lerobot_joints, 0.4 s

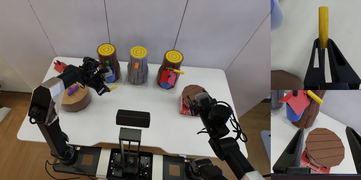R joints 17 57 -38 -6 -4 -21, 255 -260 253, 95 22 -23, 29 -88 37, 64. L joints -17 102 -79 41 -26 29, 320 161 122, 24 -51 -82, -81 -58 12, 12. Camera -154 -17 865, 55 4 -83, 10 -99 3
{"right_j1.pos": 17.4, "right_j2.pos": 57.2, "right_j3.pos": -37.7, "right_j4.pos": -5.9, "right_j5.pos": -3.9, "right_j6.pos": -21.0, "right_grip.pos": 67, "left_j1.pos": -16.7, "left_j2.pos": 102.4, "left_j3.pos": -79.2, "left_j4.pos": 41.1, "left_j5.pos": -25.7, "left_j6.pos": 29.3, "left_grip.pos": 12}

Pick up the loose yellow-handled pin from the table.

{"right_j1.pos": 42.0, "right_j2.pos": 76.8, "right_j3.pos": -21.4, "right_j4.pos": -47.8, "right_j5.pos": -13.7, "right_j6.pos": -43.3, "right_grip.pos": 46, "left_j1.pos": -16.2, "left_j2.pos": 103.3, "left_j3.pos": -82.5, "left_j4.pos": 42.8, "left_j5.pos": -24.2, "left_j6.pos": 25.2, "left_grip.pos": 0}
